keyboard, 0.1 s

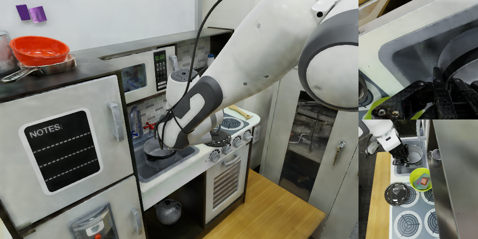R -31 503 709, -10 93 36, -97 0 -26, 7. Camera 584, -2 48 88, 100 4 0

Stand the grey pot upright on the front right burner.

> d2 r13 x7
